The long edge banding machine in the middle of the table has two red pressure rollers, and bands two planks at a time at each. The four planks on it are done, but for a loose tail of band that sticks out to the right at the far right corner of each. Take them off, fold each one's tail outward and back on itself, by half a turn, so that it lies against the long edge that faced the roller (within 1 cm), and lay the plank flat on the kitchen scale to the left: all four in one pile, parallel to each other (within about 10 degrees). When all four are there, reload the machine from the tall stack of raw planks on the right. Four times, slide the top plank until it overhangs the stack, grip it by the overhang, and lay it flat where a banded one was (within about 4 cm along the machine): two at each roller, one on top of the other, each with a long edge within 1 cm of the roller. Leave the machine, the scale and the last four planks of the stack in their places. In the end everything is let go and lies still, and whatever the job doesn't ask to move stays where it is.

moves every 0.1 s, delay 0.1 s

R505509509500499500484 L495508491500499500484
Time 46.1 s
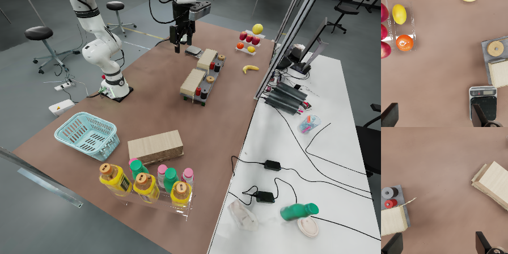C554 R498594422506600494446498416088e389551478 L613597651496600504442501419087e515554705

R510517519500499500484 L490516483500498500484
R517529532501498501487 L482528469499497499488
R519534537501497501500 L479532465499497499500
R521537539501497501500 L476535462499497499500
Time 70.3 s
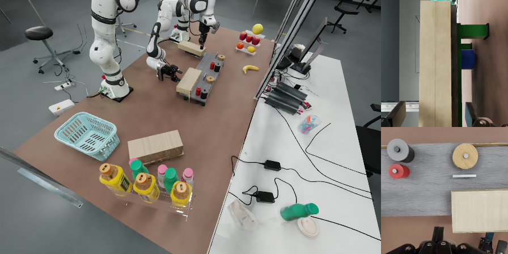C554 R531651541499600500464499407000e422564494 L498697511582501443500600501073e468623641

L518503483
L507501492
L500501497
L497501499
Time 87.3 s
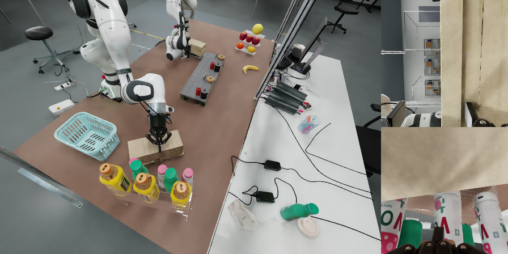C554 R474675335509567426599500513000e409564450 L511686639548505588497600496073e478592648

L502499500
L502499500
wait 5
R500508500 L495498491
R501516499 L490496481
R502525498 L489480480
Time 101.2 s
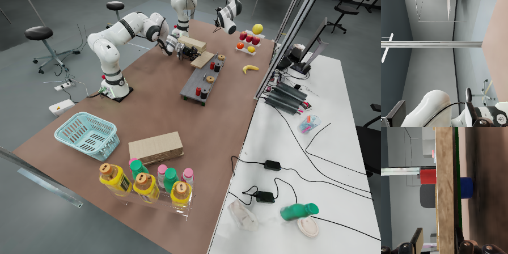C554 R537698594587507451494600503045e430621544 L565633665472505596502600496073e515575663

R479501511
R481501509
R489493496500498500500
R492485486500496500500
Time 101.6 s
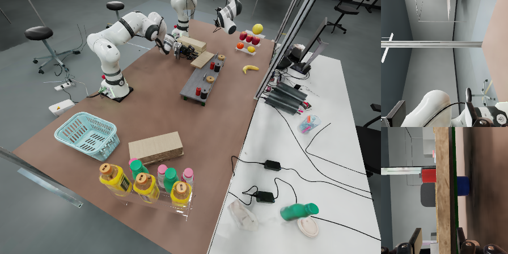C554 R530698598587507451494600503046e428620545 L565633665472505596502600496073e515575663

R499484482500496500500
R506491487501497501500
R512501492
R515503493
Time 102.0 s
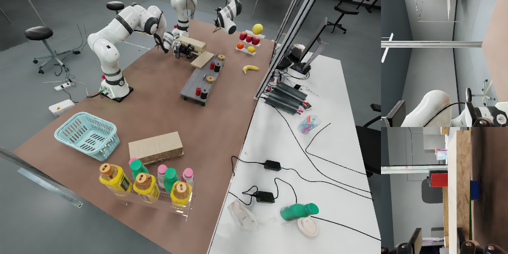C554 R530692592589507454494600503046e429609542 L565633665472505596502600496073e515575663

R518501493
R519502494
R517502495
R516502495
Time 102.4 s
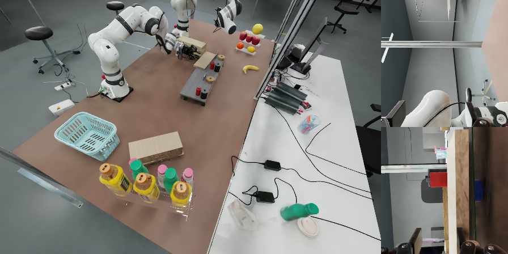C554 R536692589589507455494600503046e431610540 L565633665472505596502600496073e515575663

R510502497
R506502499
hold
hold
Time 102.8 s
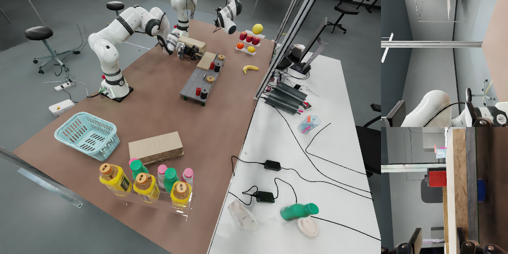C554 R540693588589507455494600503046e432611540 L565633665472505596502600496073e515575663

hold
R491498501500500500460
R481495502500500499460
R478492485503503498460
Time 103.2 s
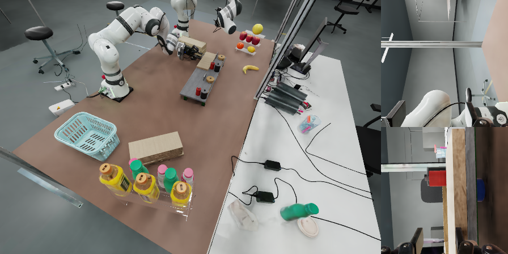C554 R538692589589507455494600503039e432610539 L565633665472505596502600496073e515575663

R482492468505505497466
R488493448507507496475
R487492441508508495484
R483491438508508494493
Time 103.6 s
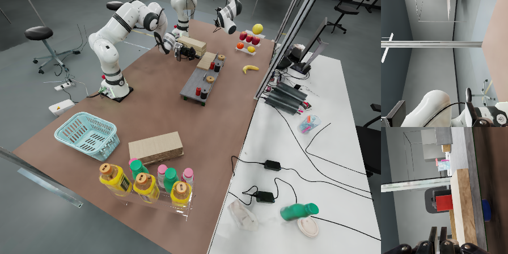C554 R531689575585506448500599511004e431600536 L565633665472505596502600496073e515575663

R483490439508508494500
R483491438509508495500
R484491439509508495500
R484492439509508494500
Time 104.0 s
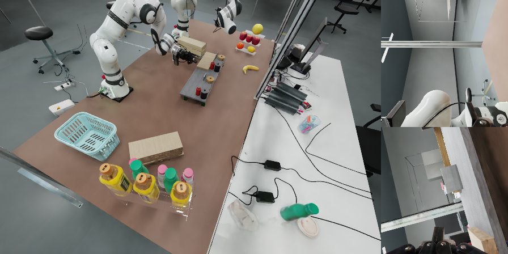C554 R525685549579505439511597522000e430589528 L565633665472505596502600496073e515575663

R484494438509509494500
R484496439510509494500
R485495439510509494500
R485496438510509494500
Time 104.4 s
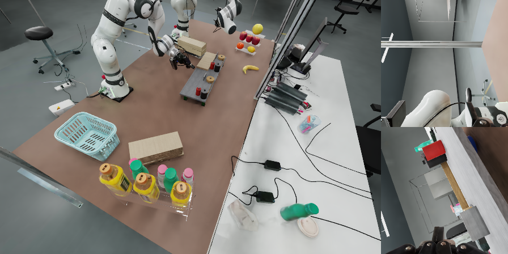C554 R519682524571507430524591533000e428579519 L565633665472505596502600496073e515575663

R485497438510510493500
R485496439511510493500
R485496440511509494500
R484496439510509494500
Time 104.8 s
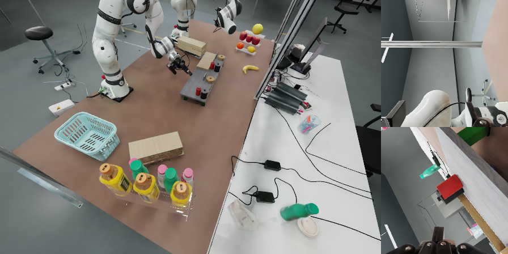C554 R513680499561511421538583541000e424571510 L565633665472505596502600496073e515575663

R484496439510509493500
R485497440510509493500
R486496440511509494500
R486496439510509494500
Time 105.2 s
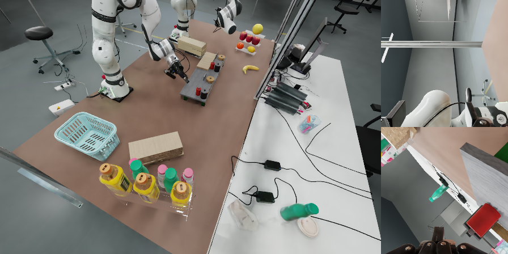C554 R507679473551517416553572546000e419564500 L565633665472505596502600496073e515575663

R486497440510509493500
R485497441510509493500
R486497440511509493500
R486496440511509493500
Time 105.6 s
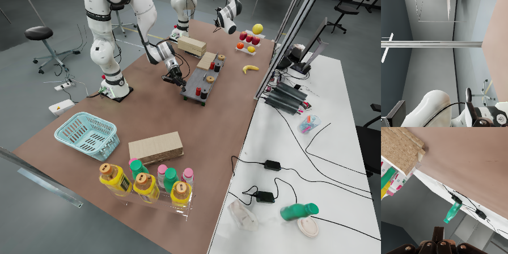C554 R501677448540525412566558547000e412558490 L565633665472505596502600496073e515575663

R485497440510509494500
R486497441510509494500
R486497441510509493500
R486497441510509493500
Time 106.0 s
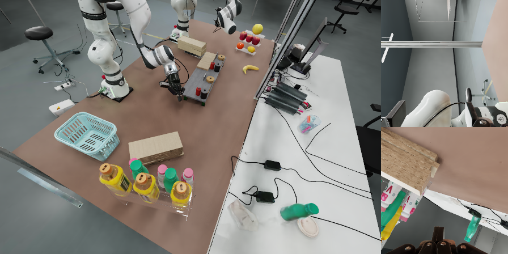C554 R495675422531534411578545544000e405555482 L565633665472505596502600496073e515575663

R487497441510509493500
R488496441511509493500
R487497441511509493500
R487498441510509493500
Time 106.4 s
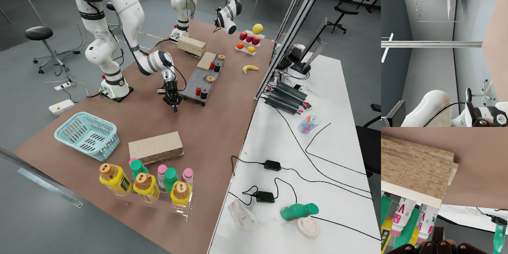C554 R489673397522544413588530538000e401554475 L565633665472505596502600496073e515575663

R487499442510509493500
R488503442510509494500
R488504441510508494500
R488508441509508494500
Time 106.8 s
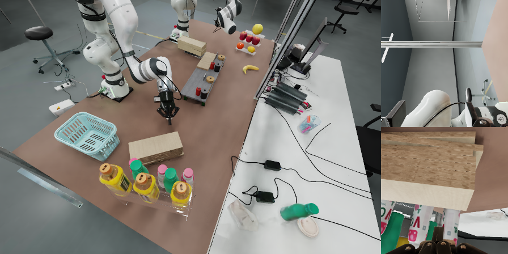C554 R483673372516554417595516528000e402556467 L565633665472505596502600496073e515575663

R487511442509508494500
R487512442509508495500
R488511443509507495500
R491508455507505496500
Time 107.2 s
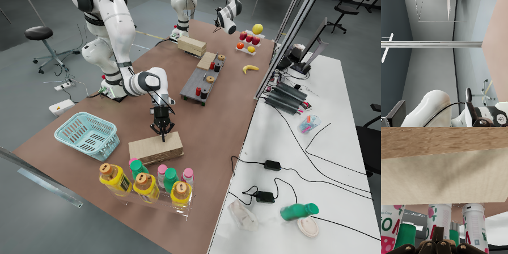C554 R476676348511563423598505518000e408561457 L565633665472505596502600496073e515575663

R493508467505504496500
R498504486502503498500
R501501496
R501500502
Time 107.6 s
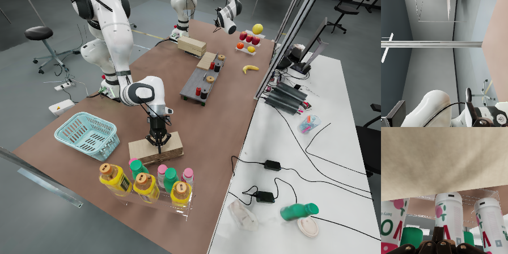C554 R474679336510567426599500513000e411566450 L565633665472505596502600496073e515575663

hold
R498500501
hold
hold
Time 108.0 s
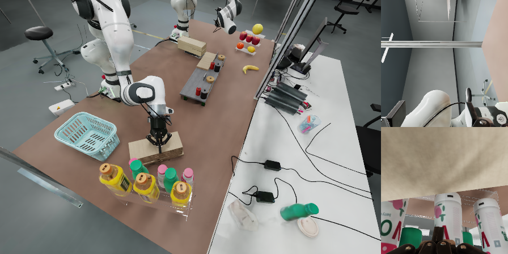C554 R474679336510567426599500513000e411566450 L565633665472505596502600496073e515575663

hold
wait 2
R500508499
R500516499
R501525497
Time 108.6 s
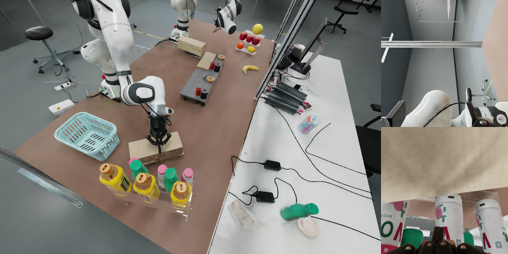C554 R473680337509567426599501513000e412566450 L565633665472505596502600496073e515575663

R503525496
R503520497
R502515499
R500507506
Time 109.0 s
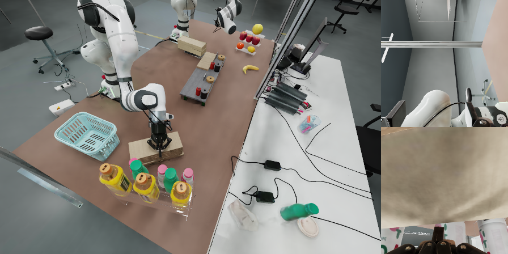C554 R474690336509567426599501512000e416570446 L565633665472505596502600496073e515575663

R497503511
R495499515
R494499517
R494501516
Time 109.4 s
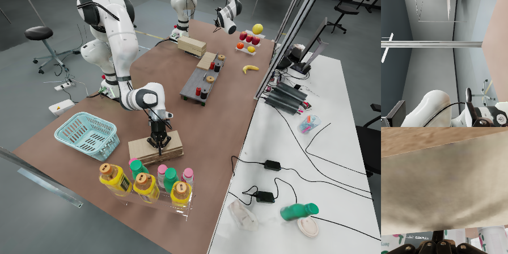C554 R473691340509567426599500513000e415569448 L565633665472505596502600496073e515575663

R494502515
R496502510
R499502505
hold
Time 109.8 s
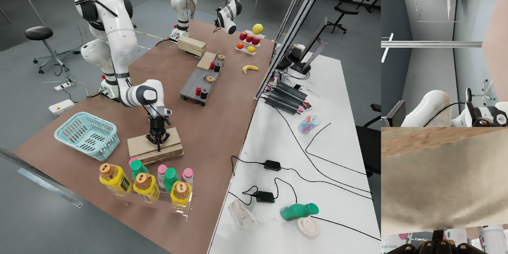C554 R471690344509567426599500513000e414567450 L565633665472505596502600496073e515575663

hold
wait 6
R499491500499498502540
R499481500497497505540
R496479506494494508540
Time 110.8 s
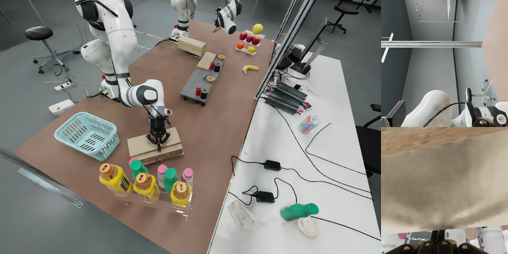C554 R471689345509566426599503515007e413566451 L565633665472505596502600496073e515575663

R493486513492492511536
R488494523487487516528
R486491527484483520520
R483490533482481522511
